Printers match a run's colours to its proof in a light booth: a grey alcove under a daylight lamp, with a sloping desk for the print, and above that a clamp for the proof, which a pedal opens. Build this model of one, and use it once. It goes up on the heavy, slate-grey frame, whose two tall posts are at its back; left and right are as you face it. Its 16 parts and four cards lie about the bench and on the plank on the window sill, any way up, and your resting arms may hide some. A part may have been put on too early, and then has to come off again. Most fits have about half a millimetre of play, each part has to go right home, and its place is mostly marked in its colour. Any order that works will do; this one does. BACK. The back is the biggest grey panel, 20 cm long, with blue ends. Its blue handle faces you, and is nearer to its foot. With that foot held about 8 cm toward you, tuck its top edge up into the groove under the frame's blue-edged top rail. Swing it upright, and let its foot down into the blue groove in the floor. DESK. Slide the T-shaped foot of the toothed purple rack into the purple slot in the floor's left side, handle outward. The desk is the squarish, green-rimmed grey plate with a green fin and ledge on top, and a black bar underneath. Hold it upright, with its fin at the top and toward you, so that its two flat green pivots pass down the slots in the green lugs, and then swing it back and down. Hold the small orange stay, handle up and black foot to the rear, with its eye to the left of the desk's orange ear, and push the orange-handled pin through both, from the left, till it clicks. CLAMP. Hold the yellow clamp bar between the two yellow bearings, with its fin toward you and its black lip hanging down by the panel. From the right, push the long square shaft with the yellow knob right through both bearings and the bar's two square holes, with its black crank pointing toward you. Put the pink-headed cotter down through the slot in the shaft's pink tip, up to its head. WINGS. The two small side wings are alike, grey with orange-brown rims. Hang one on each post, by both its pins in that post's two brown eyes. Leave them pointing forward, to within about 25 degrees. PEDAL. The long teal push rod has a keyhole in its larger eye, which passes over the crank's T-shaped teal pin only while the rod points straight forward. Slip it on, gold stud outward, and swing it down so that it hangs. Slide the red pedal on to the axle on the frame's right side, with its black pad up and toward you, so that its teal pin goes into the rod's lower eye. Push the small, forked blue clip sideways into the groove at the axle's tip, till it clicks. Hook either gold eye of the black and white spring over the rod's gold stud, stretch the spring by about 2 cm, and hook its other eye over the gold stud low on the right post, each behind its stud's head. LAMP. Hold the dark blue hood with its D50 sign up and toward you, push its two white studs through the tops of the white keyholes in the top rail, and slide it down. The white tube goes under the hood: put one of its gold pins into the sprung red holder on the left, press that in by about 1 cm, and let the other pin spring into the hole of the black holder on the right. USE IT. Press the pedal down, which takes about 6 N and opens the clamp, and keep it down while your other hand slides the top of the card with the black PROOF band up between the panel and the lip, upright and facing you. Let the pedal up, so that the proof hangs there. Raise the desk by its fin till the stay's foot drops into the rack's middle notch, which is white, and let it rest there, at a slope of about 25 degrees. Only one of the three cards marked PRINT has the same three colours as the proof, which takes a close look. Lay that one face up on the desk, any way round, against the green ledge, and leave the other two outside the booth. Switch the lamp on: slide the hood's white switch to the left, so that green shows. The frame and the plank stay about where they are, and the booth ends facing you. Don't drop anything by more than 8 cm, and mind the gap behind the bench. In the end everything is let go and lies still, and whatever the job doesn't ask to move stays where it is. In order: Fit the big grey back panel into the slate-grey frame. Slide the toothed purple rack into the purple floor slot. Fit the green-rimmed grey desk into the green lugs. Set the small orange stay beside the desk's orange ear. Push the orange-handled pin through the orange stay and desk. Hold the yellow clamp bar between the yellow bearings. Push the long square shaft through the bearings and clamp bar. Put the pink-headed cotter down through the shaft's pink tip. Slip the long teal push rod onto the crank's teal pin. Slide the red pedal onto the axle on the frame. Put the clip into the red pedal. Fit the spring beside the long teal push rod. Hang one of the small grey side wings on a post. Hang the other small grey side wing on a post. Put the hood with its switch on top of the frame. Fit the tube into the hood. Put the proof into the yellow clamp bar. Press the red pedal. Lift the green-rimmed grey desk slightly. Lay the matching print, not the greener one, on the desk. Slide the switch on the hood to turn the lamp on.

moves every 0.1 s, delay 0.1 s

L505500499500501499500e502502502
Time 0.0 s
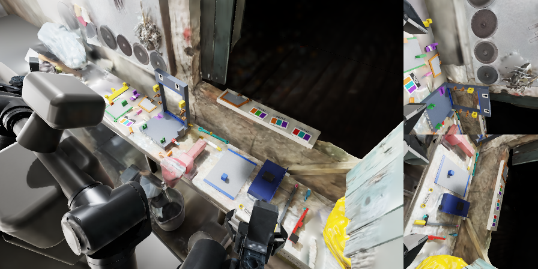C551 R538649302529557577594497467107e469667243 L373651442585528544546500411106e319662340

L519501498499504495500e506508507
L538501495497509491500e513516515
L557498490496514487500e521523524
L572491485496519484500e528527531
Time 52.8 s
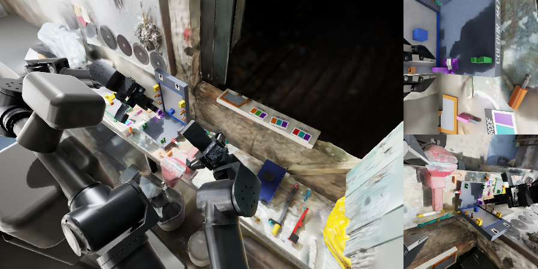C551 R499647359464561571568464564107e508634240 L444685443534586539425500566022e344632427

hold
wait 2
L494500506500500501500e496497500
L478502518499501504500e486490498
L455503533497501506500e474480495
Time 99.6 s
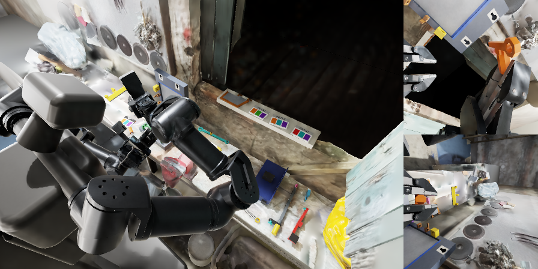C551 R438636407449538578578483560016e519637312 L468653397571446545509443418020e357676391

R512497491492495480490e511441515
R516495491493497481490e507443511
R517493491493498483490e504448507
R517492491494499485490e501453504
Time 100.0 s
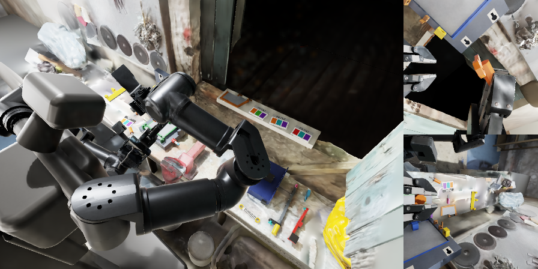C551 R442637402457560567568473568016e523616318 L468653397571446545509443418020e357676391

R516491492495499487490e500460501
R514492493496500490490e499468500
R510493495498500493490e499476499
R506495497499500495490e499485499
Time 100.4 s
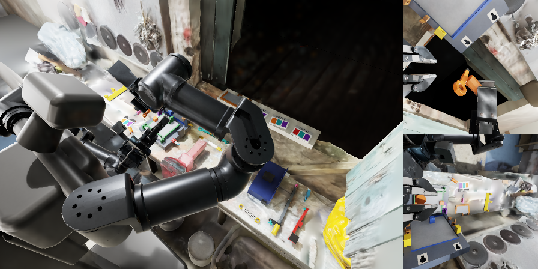C551 R448635398466571562563468571016e523602319 L468653397571446545509443418020e357676391

R503498499e499493500
R501498501
hold
hold
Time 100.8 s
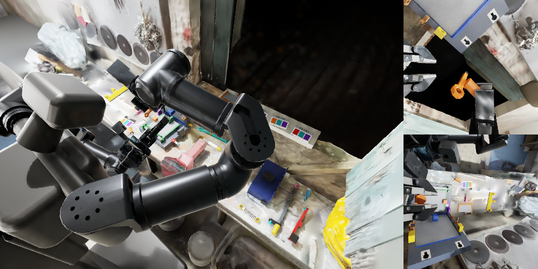C551 R449634398469572561562467571016e523598319 L468653397571446545509443418020e357676391

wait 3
L498499496500502500500e498498503
L494498488502509500500e492492514
L487498480503517500500e485483526
L477501477504522501500e479474535
L467505480503523503500e474466538
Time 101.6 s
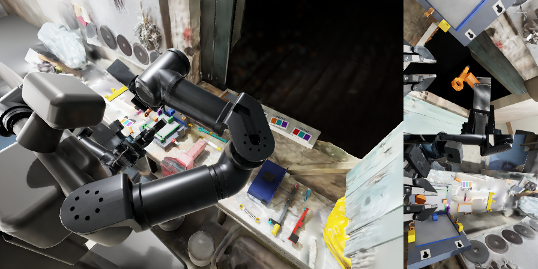C551 R449634398469572561562467571016e523598319 L464653391577445531495446416020e352671398

L460508489501520505500e470461536
L457509499499515506500e470459531
L459507506498510506500e472461523
L466505509498506505500e477468515
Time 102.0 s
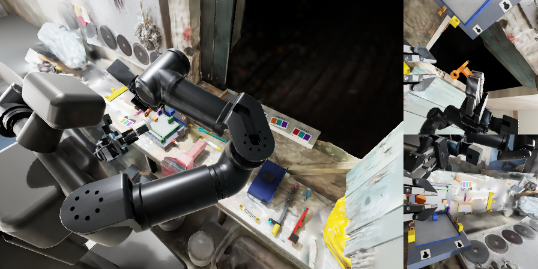C551 R449634398469572561562467571016e523598319 L448656389586450510478445419020e341657411

L478502507498503503500e485480508
L491500502e494491503
L498499499
hold
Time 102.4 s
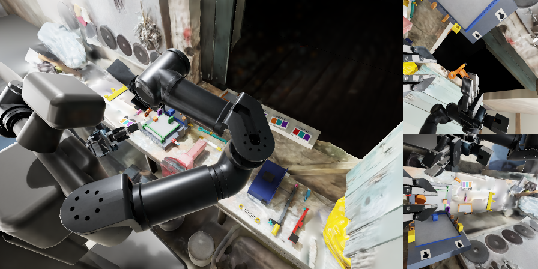C551 R449634398469572561562467571016e523598319 L440657391588453508476443421020e335649414

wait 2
L501498498502501500500e500499501
L503495492508505499500e500495504
L505492485516510497500e501490508
L505491480523515496500e501485511
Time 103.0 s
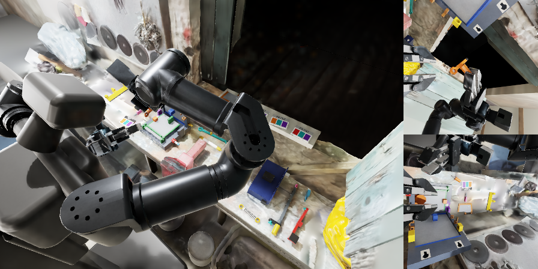C551 R449634398469572561562467571016e523598319 L441656388588452499471450419020e335647415

L504497478529519497500e500480513
L500506479534522498500e500475514
L496517485538523501500e499472514
L492529496541523505500e497469513
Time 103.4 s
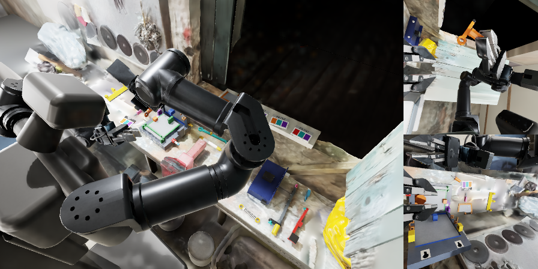C551 R449634398469572561562467571016e523598319 L441657376578460453444486418020e335640420

L488537513542522508500e495469511
L484542533541520512500e494469508
L480541551539516516500e492470505
L476534566536512518500e490471502
